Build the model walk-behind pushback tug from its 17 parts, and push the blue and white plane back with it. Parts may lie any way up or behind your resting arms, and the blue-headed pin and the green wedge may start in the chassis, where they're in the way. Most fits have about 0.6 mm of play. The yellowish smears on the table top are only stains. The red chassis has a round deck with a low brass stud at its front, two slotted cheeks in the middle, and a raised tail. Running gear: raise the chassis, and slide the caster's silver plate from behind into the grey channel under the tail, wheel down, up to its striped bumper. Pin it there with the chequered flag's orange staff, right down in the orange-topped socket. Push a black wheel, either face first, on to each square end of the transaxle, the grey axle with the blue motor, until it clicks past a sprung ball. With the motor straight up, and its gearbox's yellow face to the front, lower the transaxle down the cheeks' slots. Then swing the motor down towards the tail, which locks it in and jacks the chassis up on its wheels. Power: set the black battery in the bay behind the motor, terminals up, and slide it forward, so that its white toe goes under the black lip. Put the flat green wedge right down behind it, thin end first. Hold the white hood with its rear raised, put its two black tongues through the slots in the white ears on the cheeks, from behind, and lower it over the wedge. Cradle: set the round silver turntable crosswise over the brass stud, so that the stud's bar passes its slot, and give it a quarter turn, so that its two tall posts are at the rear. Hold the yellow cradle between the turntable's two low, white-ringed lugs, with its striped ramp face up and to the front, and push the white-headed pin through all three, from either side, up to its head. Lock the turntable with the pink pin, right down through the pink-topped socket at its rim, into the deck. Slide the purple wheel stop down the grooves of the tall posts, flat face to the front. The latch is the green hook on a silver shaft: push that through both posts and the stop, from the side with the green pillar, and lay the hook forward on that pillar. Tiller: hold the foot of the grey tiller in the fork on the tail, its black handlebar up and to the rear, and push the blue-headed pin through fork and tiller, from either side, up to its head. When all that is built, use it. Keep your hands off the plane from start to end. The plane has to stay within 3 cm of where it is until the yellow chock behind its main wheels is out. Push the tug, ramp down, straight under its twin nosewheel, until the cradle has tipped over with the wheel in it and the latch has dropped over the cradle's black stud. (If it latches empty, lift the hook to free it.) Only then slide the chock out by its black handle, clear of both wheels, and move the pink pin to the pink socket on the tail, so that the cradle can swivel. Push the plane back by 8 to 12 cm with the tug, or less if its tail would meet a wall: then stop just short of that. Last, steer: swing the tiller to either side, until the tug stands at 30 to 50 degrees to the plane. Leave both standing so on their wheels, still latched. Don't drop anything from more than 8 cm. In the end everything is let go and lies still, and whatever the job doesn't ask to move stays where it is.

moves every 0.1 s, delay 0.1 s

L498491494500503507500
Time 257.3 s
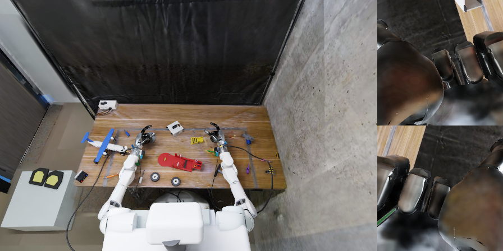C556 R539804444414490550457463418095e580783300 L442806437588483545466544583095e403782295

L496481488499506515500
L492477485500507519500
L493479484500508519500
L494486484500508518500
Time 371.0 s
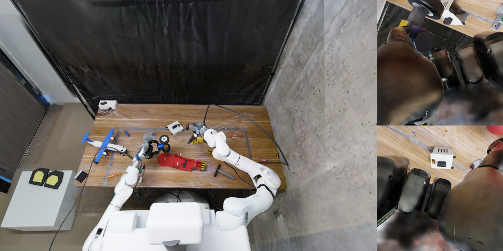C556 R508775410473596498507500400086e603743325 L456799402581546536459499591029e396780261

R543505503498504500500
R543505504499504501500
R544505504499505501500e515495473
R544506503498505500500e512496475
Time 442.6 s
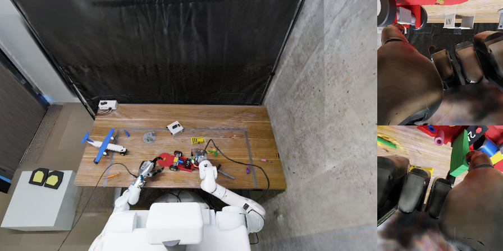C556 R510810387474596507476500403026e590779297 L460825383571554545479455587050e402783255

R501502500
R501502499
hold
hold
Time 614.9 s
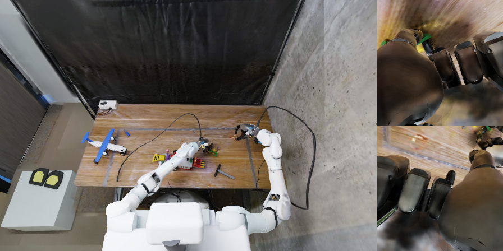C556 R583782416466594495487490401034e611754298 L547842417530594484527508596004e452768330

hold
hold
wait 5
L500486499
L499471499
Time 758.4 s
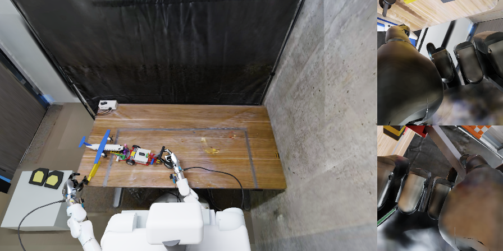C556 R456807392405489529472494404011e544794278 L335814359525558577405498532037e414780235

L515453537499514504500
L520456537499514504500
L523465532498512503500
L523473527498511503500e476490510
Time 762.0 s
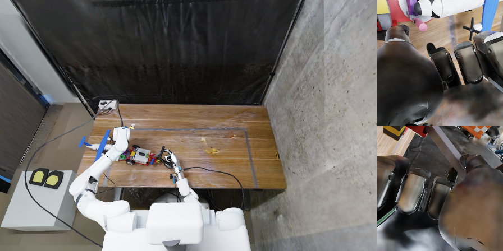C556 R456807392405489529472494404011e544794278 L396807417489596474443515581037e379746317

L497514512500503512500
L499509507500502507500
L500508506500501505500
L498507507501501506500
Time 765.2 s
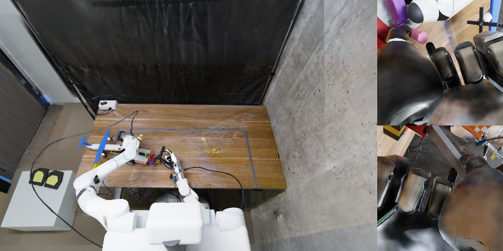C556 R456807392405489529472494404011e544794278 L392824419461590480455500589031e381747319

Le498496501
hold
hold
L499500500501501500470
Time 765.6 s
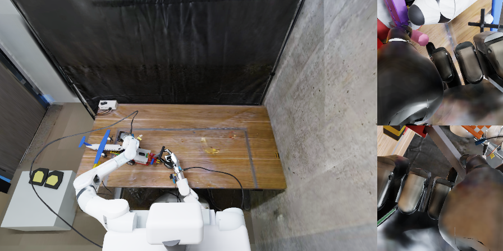C556 R456807392405489529472494404011e544794278 L392825418461590480455501589031e380746320

L499500500500501500470
L500501498500500500489
L500501499500500500489
L500501499500500500489
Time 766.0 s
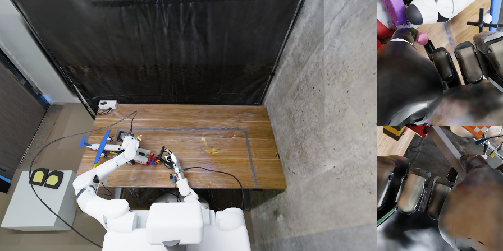C556 R456807392405489529472494404011e544794278 L391825419461590481456500590014e380746319

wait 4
L500498500
L500495500
L500493500
L500491501
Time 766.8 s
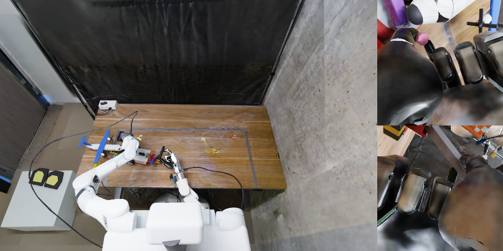C556 R456807392405489529472494404011e544794278 L391824418461590481456500590014e380745319

L500490501
L500491501
L500490502
L500490502
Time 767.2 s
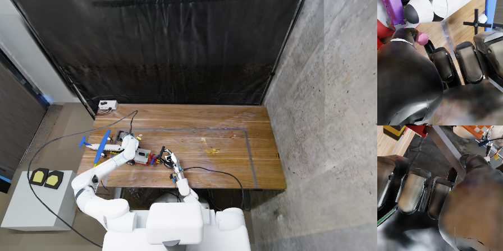C556 R456807392405489529472494404011e544794278 L391822418461590480456500590014e379744319

L500490502
L500492503
L500495503
L500496503
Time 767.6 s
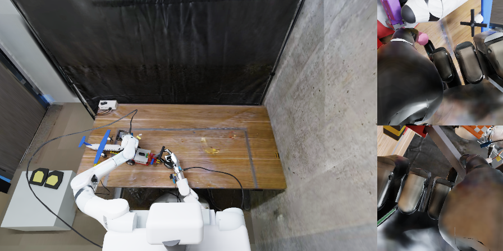C556 R456807392405489529472494404011e544794278 L391820418461590480456501590014e379743319

L500496503
L500496503
L500496503
L500497502
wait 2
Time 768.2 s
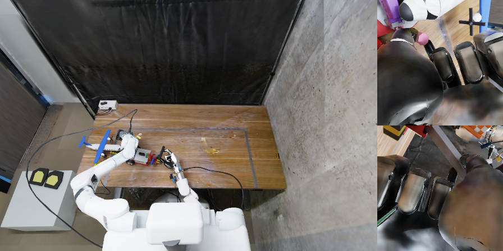C556 R456807392405489529472494404011e544794278 L391819418461590480456500590014e379743319

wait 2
L501488500
L501476499
L514464497501504500490
L526460493501507501490
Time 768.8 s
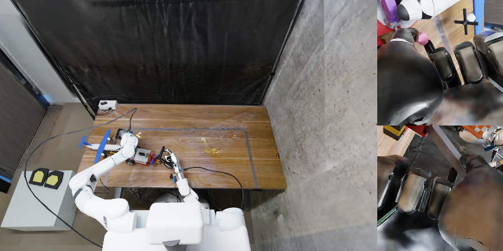C556 R456807392405489529472494404011e544794278 L392813417461590480456501590014e378741319

L538464489501510501490
L542469487500511500490
L540478486500511500490
L536482488500510500490
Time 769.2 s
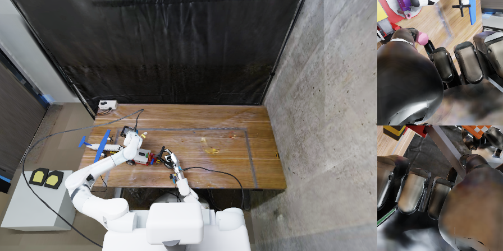C556 R456807392405489529472494404011e544794278 L406800413458589486468500595014e376737319

L532487488500508500490e500490506
L532489488500508501490e502490508
L534490488500509501490
L534492488500509500490
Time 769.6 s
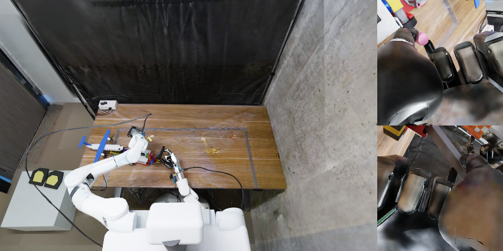C556 R456807392405489529472494404011e544794278 L419794409455589491479499598014e376734321

L535496488500509500490
L536499487500509500490
L536501486500509500490e508497512
L529508488499508501490e508497511
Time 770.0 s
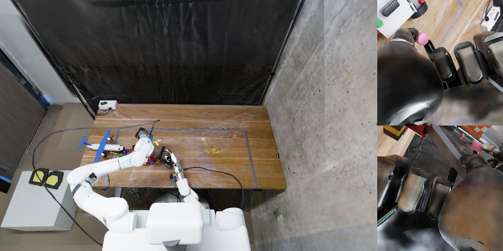C556 R456807392405489529472494404011e544794278 L432792405454589497490498600014e378734323

L522512492499506501490
L517514494500504500490
L514513494500503500490
L508515494
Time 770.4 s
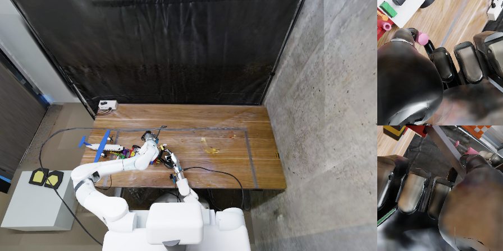C556 R456807392405489529472494404011e544794278 L440795403454589501498498600014e381735326

L504514497e502496504
L501512499e501493504
L500509500
L500508500
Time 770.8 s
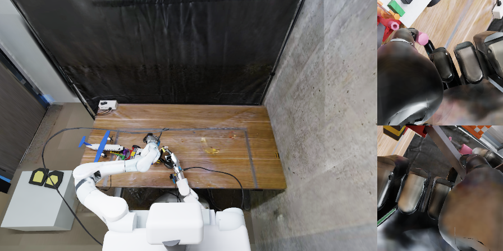C556 R456807392405489529472494404011e544794278 L441799402454589501499499600014e382735328

L500510499
L501510498
L501507498e501495503
L501504499e500493503
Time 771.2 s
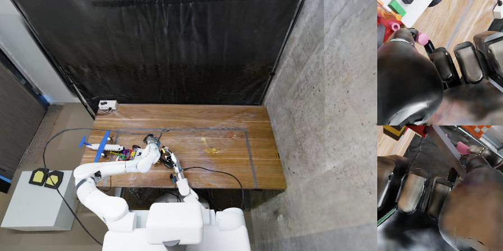C556 R456807392405489529472494404011e544794278 L441802402454589501499498600014e382735328

hold
hold
hold
hold
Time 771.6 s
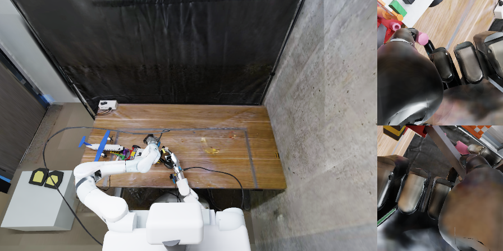C556 R456807392405489529472494404011e544794278 L441802402453588501499499600014e382734329

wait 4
L500502499499502500490
L499503499498502500490
L498503499
L499503501
L499504501e501493503
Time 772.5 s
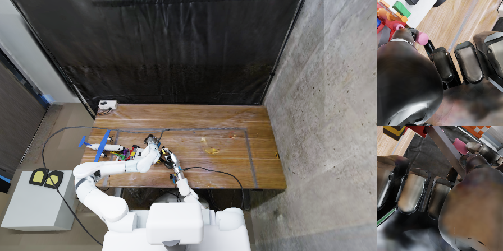C556 R456807392405489529472494404011e544794278 L442804401454589500501501600014e382733328

L500506500e501492504
L499503501
L499503501
L500505500
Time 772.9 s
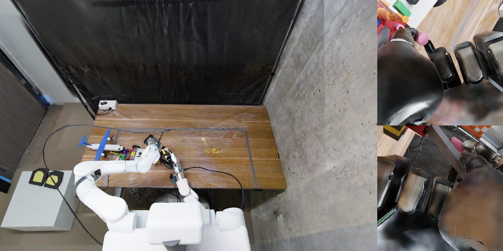C556 R456807392405489529472494404011e544794278 L442805401454589500501500600014e382732329

L500500500
L500500500
L500499499
hold
hold
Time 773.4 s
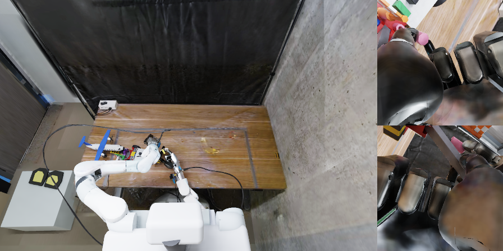C556 R456807392405489529472494404011e544794278 L442805402454589500500500600013e382732330

L500501499
L501502499
L500502498
L500502497
L498501498e500491503
L497501499e500489503
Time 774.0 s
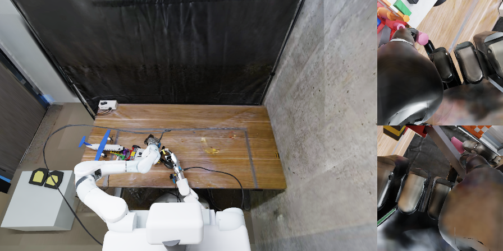C556 R456807392405489529472494404011e544794278 L442806401454589500501500600013e382732330

L497499501
L498499502
L499500502
L499500502
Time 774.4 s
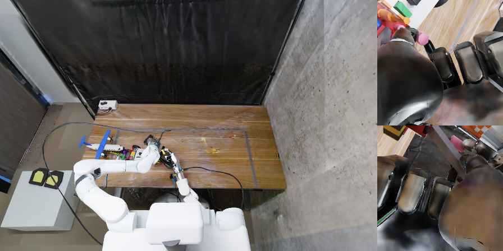C556 R456807392405489529472494404011e544794278 L441806401454589500501501600013e382729331

L500500502e503491505
L501500502e504489507
L500498502
L500498501
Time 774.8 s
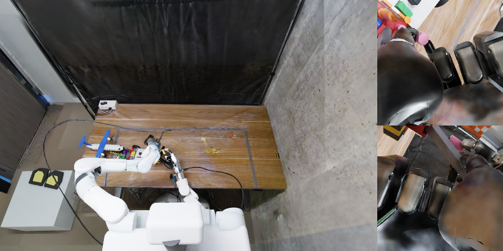C556 R456807392405489529472494404011e544794278 L442806401454589499501501600013e383727332

hold
L499499501
Le501491503
Le502490504
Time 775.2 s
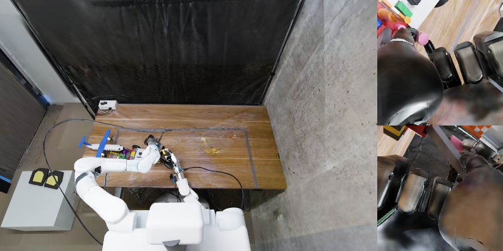C556 R456807392405489529472494404011e544794278 L441806401454589499500501600013e383726332

hold
hold
hold
hold
L500503500
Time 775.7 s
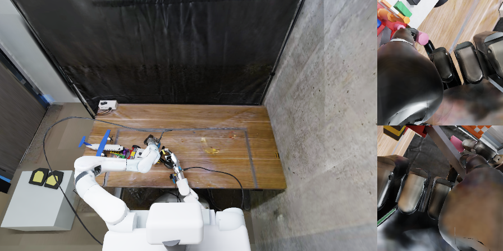C556 R456807392405489529472494404011e544794278 L441806401453589500501501600013e384725333

L500506500
L500506500
L500507500
L500508500
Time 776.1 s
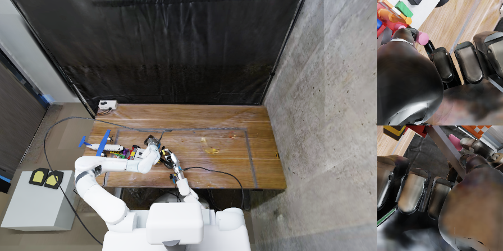C556 R456807392405489529472494404011e544794278 L441807401454589500501501600013e384725333

L500507500
L500507500e503497503
L500507500e503497504
L500504501
